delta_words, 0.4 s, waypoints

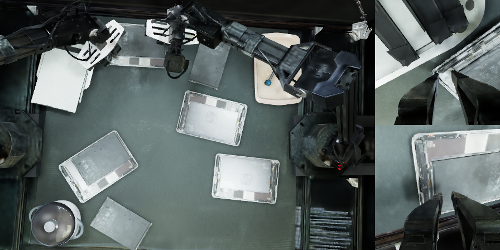R -31 798 309, -32 95 4, -95 -32 2, 10. L -189 823 258, 0 100 0, 65 0 76, 16. Camera 840, 6 100 7, 100 -6 0

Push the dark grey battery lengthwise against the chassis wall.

R right 11 down 16 away 4 tipnear 1 cw 1 tipright 2 close 9 L right 1 up 19 away 14 cw 11 close 7
